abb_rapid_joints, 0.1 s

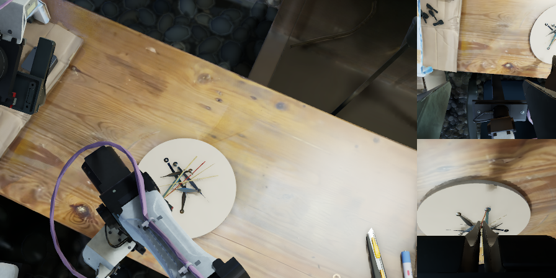R joints 58 108 76 -54 0 -105, 225 65 58, 4 6 -100, 28 96 7, 2. L joints 12 85 111 -88 5 10, 271 279 327, 49 2 -87, 2 -100 -1, 87. Camera 20 -113 1111, 33 12 -94, 35 -94 0
T_ROB_R: MoveAbsJ [57.8,108.5,76.0,-53.5,0.1,-105.5], vmax, fine, tool0;
T_ROB_R: g_MoveTo 2.1;
T_ROB_L: MoveAbsJ [12.1,84.6,110.9,-87.5,4.7,10.1], vmax, fine, tool0;
T_ROB_L: g_MoveTo 87.0;

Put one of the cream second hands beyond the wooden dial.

T_ROB_R: MoveAbsJ [57.6,108.8,76.4,-53.6,-0.2,-103.6], vmax, fine, tool0;
T_ROB_R: g_MoveTo 0.8;
